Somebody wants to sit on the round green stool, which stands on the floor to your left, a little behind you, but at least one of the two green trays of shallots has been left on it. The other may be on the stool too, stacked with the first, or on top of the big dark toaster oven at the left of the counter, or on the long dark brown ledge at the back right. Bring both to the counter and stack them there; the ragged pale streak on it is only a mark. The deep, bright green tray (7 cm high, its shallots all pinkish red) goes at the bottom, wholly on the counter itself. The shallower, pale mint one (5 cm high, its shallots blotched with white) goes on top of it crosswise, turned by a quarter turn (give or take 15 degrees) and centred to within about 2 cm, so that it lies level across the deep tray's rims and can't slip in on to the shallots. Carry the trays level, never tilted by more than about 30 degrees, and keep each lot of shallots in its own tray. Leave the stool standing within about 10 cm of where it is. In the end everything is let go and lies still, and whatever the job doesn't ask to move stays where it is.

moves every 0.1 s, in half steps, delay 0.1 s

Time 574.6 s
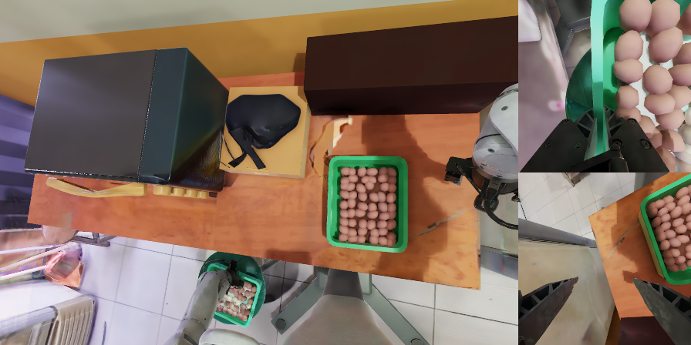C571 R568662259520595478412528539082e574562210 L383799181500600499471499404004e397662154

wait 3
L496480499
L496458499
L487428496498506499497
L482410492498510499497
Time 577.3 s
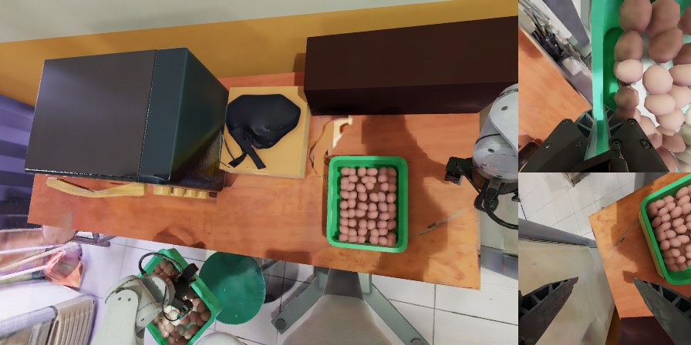C571 R568662259520595478412528539082e574562210 L396683204502600499431500428004e404586134

L538406550501514504497
L538408550503512505497
L540410553503512505497
L539410555500512506497
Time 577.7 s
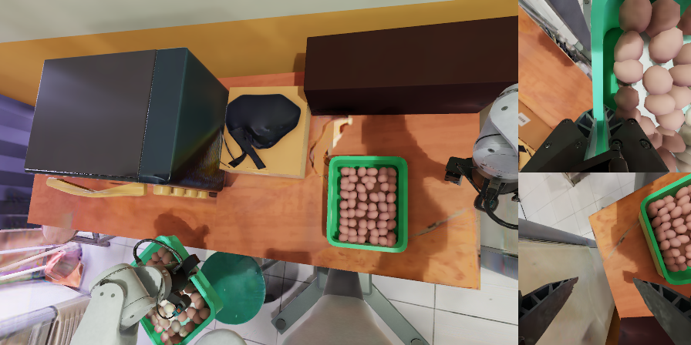C571 R568662259520595478412528539082e574562210 L407665214503600499425501434004e407576141

L542410558500512506497
L544412559503510505497
L546416559503510505497
L550416560503510505497
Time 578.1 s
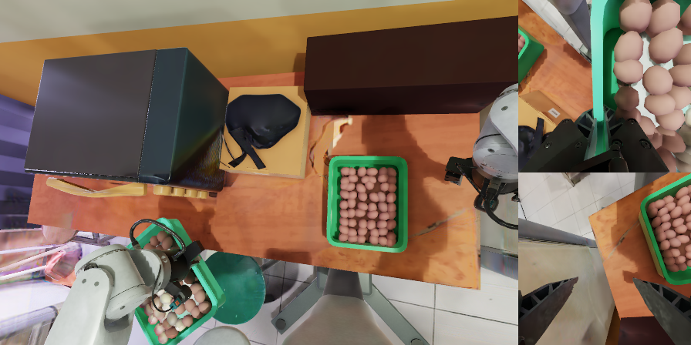C571 R568662259520595478412528539082e574562210 L418648225503600498420501440004e411566150

L551418563503510505497
L553418564503510505497
L552424561503510505497
L550428560503510505497
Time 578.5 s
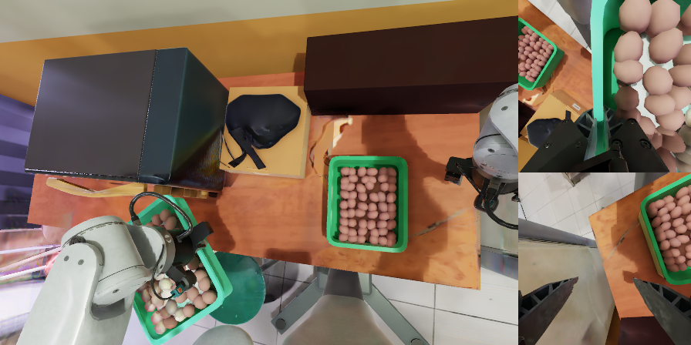C571 R568662259520595478412528539082e574562210 L431632236502600499416501445004e419557161

L541442549503508505497
L531454542503504505497
L514474521e508494520
L503488511e498500506
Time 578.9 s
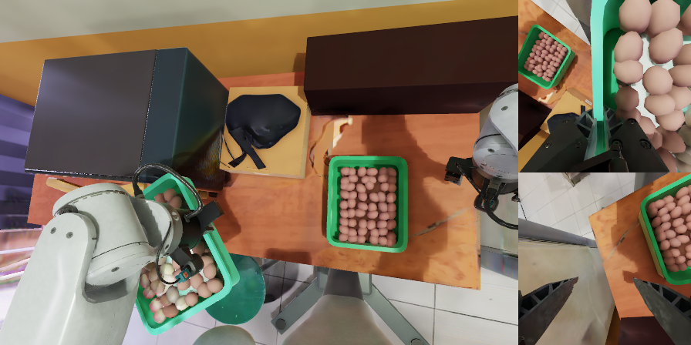C571 R568662259520595478412528539082e574562210 L438624243501600498414500448004e424553168

L499494504
L496494505
L496494505
L496494505
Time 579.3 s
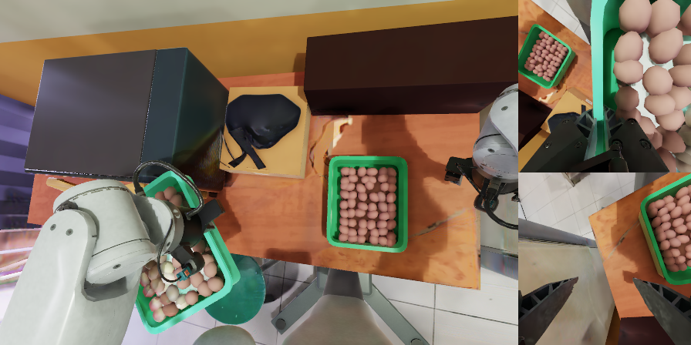C571 R568662259520595478412528539082e574562210 L438624244500600498414500448004e424553168

L499496502
hold
hold
hold
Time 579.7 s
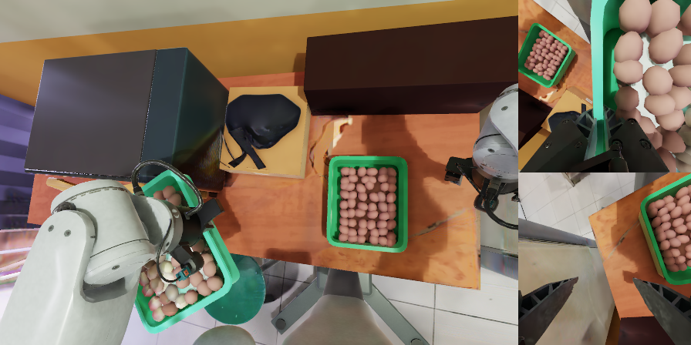C571 R568662259520595478412528539082e574562210 L437624244500600499414500448004e424553169

hold
L503500503e501500503
L513502513501494498497e506496513
L527504528501486496497e516490528
L543508541499480496497e526486544
L556514554501476496497e534486557
